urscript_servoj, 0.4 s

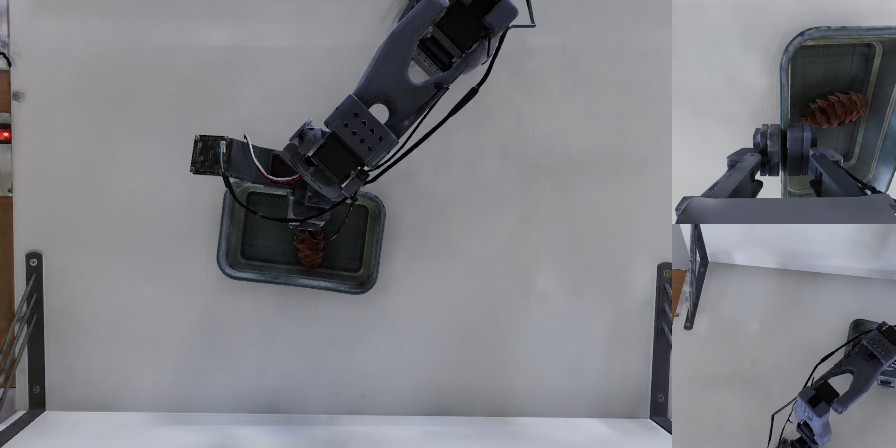R joints 43 -1 1 79 128, 164 -153 65, 13 -15 -98, 98 -10 15, 7. Camera 156 -128 729, 7 1 -100, -2 100 1
servoj([0.7422, -0.0093, 0.0143, 1.3862, 2.2414])
rq_move(238)

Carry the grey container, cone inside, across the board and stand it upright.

servoj([0.7935, -0.0170, 0.0884, 1.3089, 2.2407])
rq_move(255)
